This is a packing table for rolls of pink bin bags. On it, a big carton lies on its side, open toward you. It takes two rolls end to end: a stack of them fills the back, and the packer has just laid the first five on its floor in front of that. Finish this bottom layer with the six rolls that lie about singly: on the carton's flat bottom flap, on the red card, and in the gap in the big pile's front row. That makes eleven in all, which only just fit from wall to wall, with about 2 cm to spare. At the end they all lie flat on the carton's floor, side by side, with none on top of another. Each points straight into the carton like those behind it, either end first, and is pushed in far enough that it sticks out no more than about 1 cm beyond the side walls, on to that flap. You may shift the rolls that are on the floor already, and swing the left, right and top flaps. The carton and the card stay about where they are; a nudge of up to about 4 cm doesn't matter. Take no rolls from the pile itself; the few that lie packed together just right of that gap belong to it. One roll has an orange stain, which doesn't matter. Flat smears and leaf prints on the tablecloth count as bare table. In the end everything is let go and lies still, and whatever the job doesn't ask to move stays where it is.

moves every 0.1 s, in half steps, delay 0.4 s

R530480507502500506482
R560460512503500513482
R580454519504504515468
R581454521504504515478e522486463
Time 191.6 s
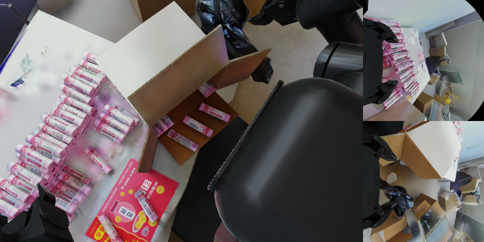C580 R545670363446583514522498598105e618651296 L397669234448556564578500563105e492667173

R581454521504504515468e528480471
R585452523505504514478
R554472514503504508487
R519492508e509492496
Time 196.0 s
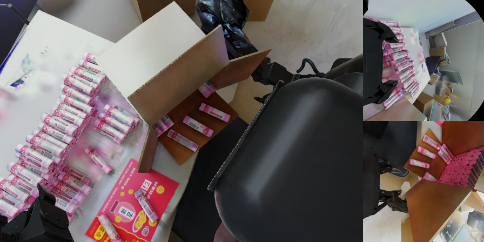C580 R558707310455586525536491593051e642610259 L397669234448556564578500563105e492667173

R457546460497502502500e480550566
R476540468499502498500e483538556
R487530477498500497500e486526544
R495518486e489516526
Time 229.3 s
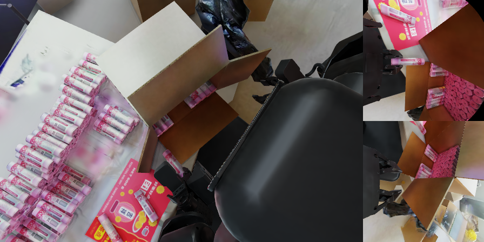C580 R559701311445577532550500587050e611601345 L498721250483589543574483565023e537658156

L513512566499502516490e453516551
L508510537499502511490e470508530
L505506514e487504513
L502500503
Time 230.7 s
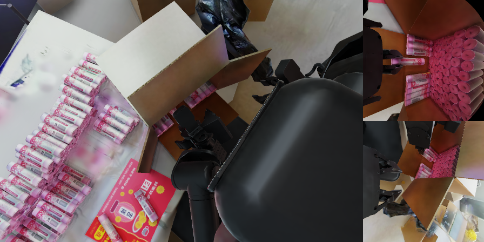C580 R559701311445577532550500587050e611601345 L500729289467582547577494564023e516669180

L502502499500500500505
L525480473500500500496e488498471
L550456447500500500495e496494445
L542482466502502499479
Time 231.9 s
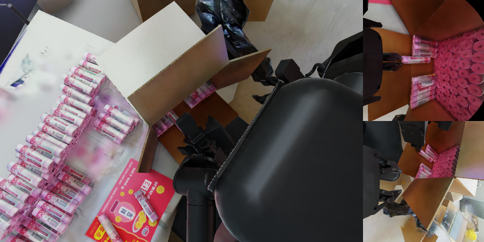C580 R559701311445577532550500587050e611601345 L502733285467582547577494564008e509669177

L525452441500498500521
L544444416502502499537e496488415
L538440415502502499527e492482413
L524462452502502499516
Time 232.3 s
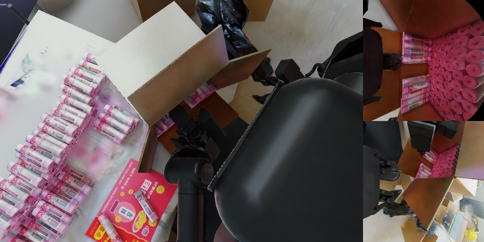C580 R559701311445577532550500587050e611601345 L496732290466582547576495564009e504670181

L513486490
hold
hold
hold
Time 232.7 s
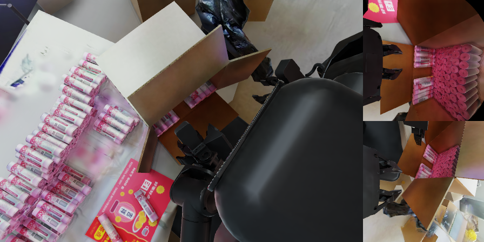C580 R559701311445577532550500587050e611601345 L502722275466582547577495564047e504667168

Le506500498
L498496501504500499500e514498492
L496492501508500497500e525496483
L490490497509500496500e537494476
L483492491509500496500e548490471
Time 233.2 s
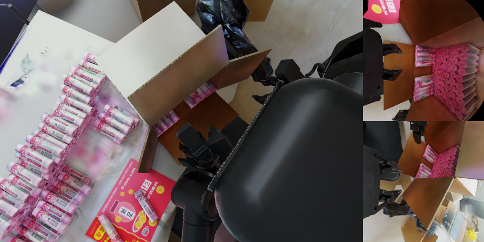C580 R559701311445577532550500587050e611601345 L503721274467582547577494564049e505667166

L479494479509498496500e553484464
L472500463506498498500e560478459
L469506446502500499500e564472456
L467512427499500498500e566466455
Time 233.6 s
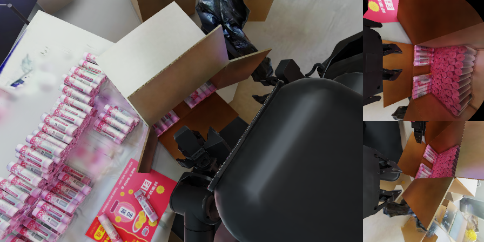C580 R559701311445577532550500587050e611601345 L502719274469579553577489562049e510666162

L466518410493500498500e565460453
L471522393488500497500e564456456
L474522384485500497500e558452458
L481522376482502496500e552450460
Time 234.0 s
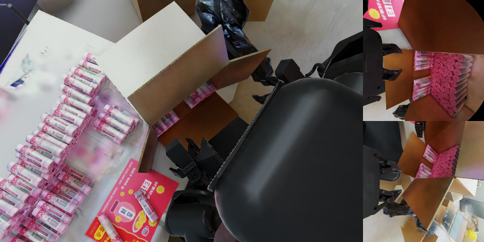C580 R559701311445577532550500587050e611601345 L497719267472577556578485561049e522661154

L484518377480502497500e546450465
L490514384480500497500e541454471
L493508402482500496500e531460478
L497504424486500495500e522470483
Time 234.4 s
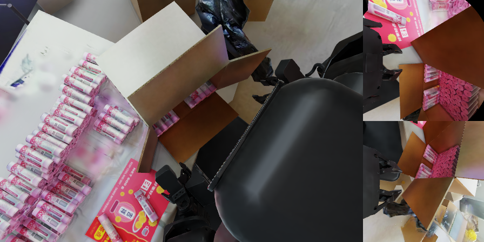C580 R559701311445577532550500587050e611601345 L492724245475583551579487560049e534652145

L496502455493498498500e514480489
L500502480e506490495
L501500494
hold
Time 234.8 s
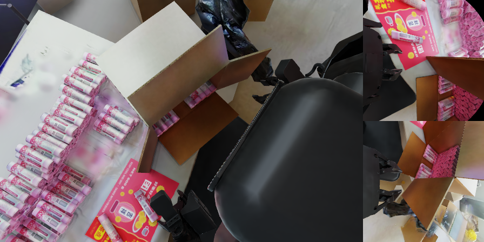C580 R559701311445577532550500587050e611601345 L490726224478589540580493560049e542644140

hold
hold
L492498499501500502500e503500500
L470498497505498506500e512498509
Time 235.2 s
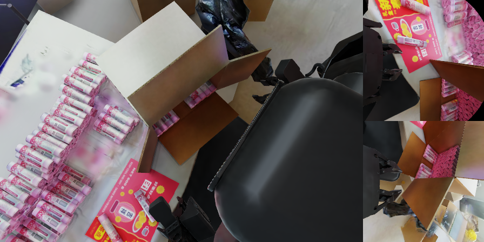C580 R559701311445577532550500587050e611601345 L490727220478590538579493561049e543642139

L447496493510496510500e525498516
L437496483511496511500e535496523
L434496470508500514500e539494528
L447496460505504514500e539492528
L463498455501506512500e537490525
L480502457498506507500e529492521
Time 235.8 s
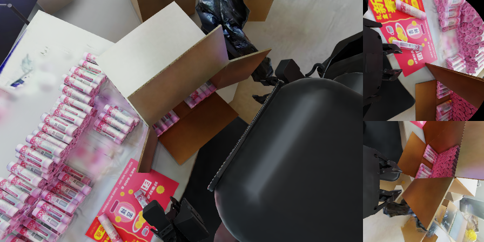C580 R559701311445577532550500587050e611601345 L483725220474586544579493561049e547642141

L491504469497504502500e517496515
L498504484e506498505
L501502494
hold
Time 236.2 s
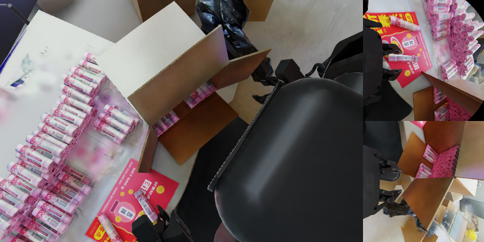C580 R559701311445577532550500587050e611601345 L473724214468581548582498557049e554640146

hold
hold
L500532500
L500560500
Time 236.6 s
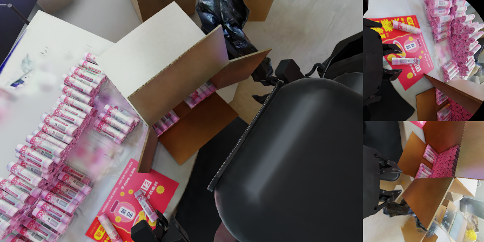C580 R559701311445577532550500587050e611601345 L472724211468582548583499556049e555640148

L503566500e463518481
L503536500499502498460e469508476
L503510500499502498460
L502500503500500500471
L501500502500500500486
L500500503500500500486
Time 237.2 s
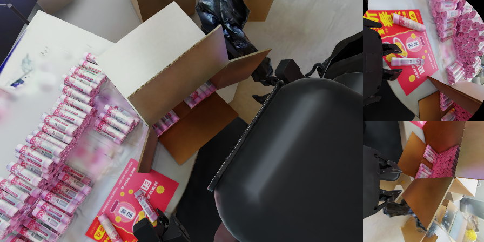C580 R559701311445577532550500587050e611601345 L472734210468582548582500557043e552642147

L500500503500500500486
L501452502
L500404500
L497428502e497472467
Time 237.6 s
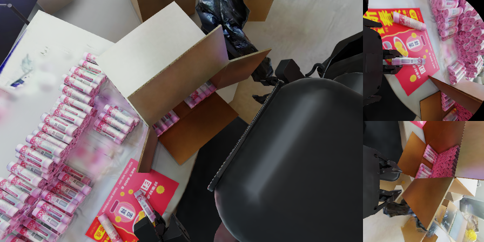C580 R559701311445577532550500587050e611601345 L472734210468582547583500556023e551642145

L496476501e489488476
hold
hold
hold
L514500509502498496490e502498499
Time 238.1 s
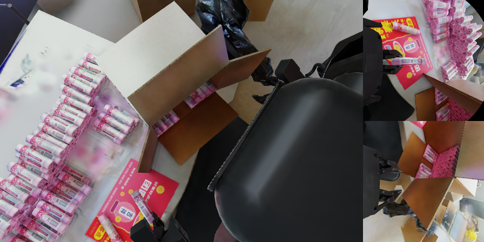C580 R559701311445577532550500587050e611601345 L472722211468582548583500556023e552638142

L550498535503494488490e503494498
L593496559506492478490e505492496
L623488572505494471490e506488495
L623484559501498472490e506490495
L587482542501500482490e505492496
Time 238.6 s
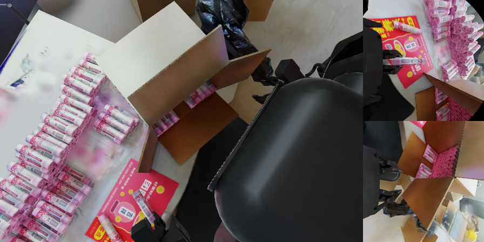C580 R559701311445577532550500587050e611601345 L475722212469583547582498558023e552638141

L539490518501500492490e503496498
L508496504
hold
hold
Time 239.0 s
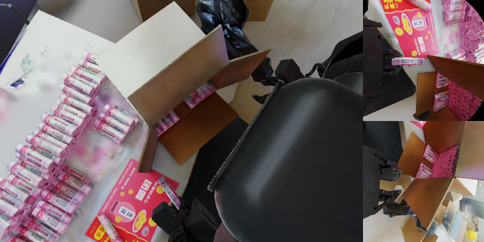C580 R559701311445577532550500587050e611601345 L497721224482586547577482561023e552636141

hold
L499502508e496504501
L499508531504498502490e492518509
L499512564510496503490e486536521
L502516592513492500490e477552535
L502516617514492502490e467566546
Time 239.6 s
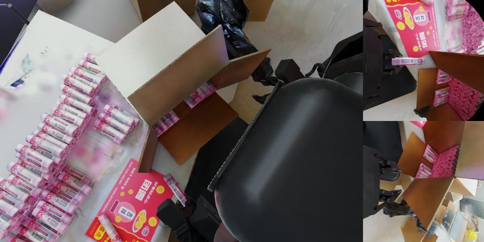C580 R559701311445577532550500587050e611601345 L500720225484587547577481561023e552637141

L505514632514494502490e457572556
L513508641511496501490e449574565
L517502641508498501490e439572572
L522498637505500504490e434564575
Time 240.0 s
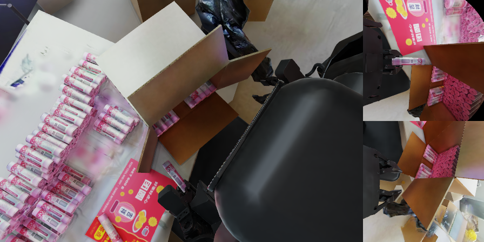C580 R559701311445577532550500587050e611601345 L499722239480583552574478564023e548644146

L524500620500502507490e430556576
L527500605498506507490e430546573
L522500584494506509490e432536569
L514500565491506512490e437526563
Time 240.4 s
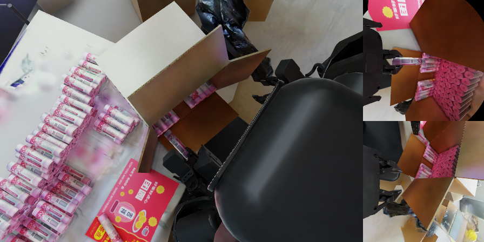C580 R559701311445577532550500587050e611601345 L501724266477580555571475566023e538658159

L511504547491506512490e447518553
L504504532493504510490e460510540
L501502517495502506490e477506525
L502500509e490502510
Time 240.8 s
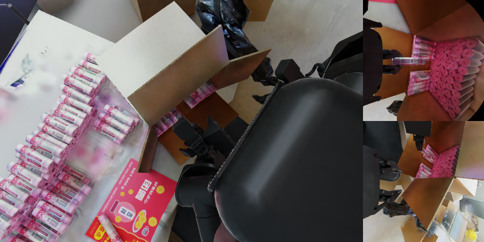C580 R559701311445577532550500587050e611601345 L506724285473580553574482565023e524667173

hold
hold
hold
hold
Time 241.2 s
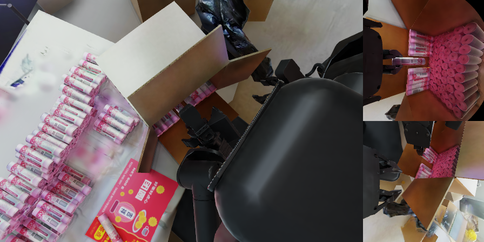C580 R559701311445577532550500587050e611601345 L507725290470581550576489564023e517669180

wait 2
L488522514
L477546525
L461540505
L454526480e448502485
L468512482500500500514e451500485
L486504495
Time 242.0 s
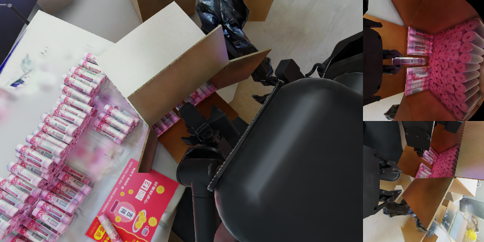C580 R559701311445577532550500587050e611601345 L506728293470581550576488564023e516670182

L501500502500500500513
L500502500500500500505
L526478475500500500496e491498474
L552454450500500500495e498494448
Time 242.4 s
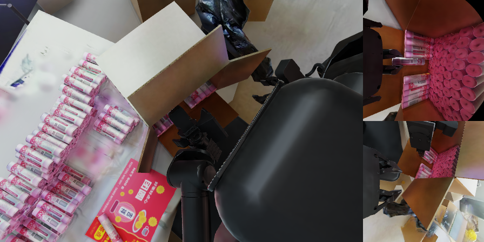C580 R559701311445577532550500587050e611601345 L499732291470581550576489564028e508670181

L546482468502504499479
L521520491502502499481
L491532502498498501481
L489526511497500500490
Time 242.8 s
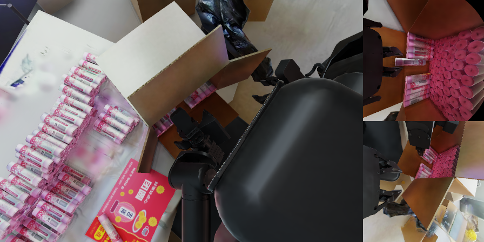C580 R559701311445577532550500587050e611601345 L502729288469581549575490565034e508670179

L475510527500500500495e473502528
L467504533e467502533
L467500536
L471500535
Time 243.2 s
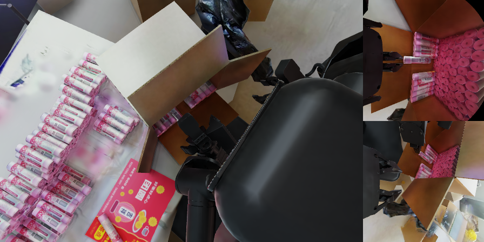C580 R559701311445577532550500587050e611601345 L505732286470581550576489564010e508669176

L497478487500500500522
L524454439500500500522
L543444414500502500537e497488417
L540438414502502499526e493482415
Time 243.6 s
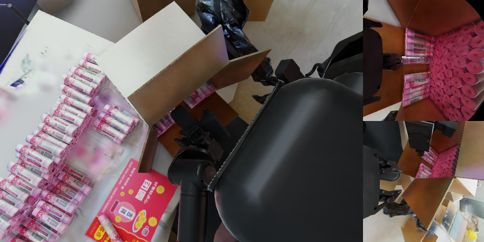C580 R559701311445577532550500587050e611601345 L500732292470581550576489564006e504670181

L524462452502500499515
L511486489
hold
hold
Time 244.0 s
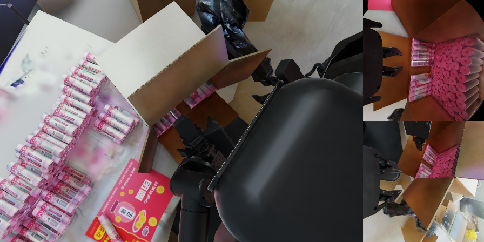C580 R559701311445577532550500587050e611601345 L503724280469581549576490564039e503668172

hold
L498498501e503500498
L495492504506500498500e514498489
L488484504512498499500e533496477
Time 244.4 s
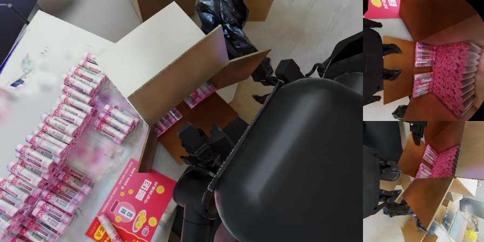C580 R559701311445577532550500587050e611601345 L506721276470581550576489564048e503667167

L479482496514496499500e550492467
L469484486514496499500e562486460
L457488467510494500500e572478455
L447494445505492504500e578470450
L442504421499494506500e581460445
